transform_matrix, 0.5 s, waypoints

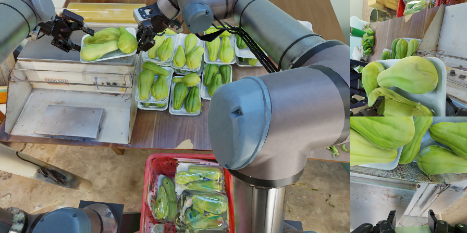R 619 221 229, -17 70 -70, -97 -23 1, 53. L 588 378 263, 8 -72 -69, -16 68 -72, 88. Camera 74 2 752, 44 8 -89, 9 -100 -5
right matrix: 0.153 -0.974 -0.169 0.619 -0.679 -0.228 0.698 0.221 -0.718 0.008 -0.696 0.229; gripper: 0.053
left matrix: -0.984 -0.158 0.081 0.588 -0.168 0.676 -0.718 0.378 0.059 -0.720 -0.692 0.263; gripper: 0.088

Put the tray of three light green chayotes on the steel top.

right matrix: 0.108 -0.988 -0.112 0.631 -0.689 -0.156 0.708 0.255 -0.717 0.001 -0.697 0.226; gripper: 0.052
left matrix: -0.993 -0.106 0.047 0.611 -0.107 0.687 -0.719 0.414 0.044 -0.719 -0.693 0.261; gripper: 0.087
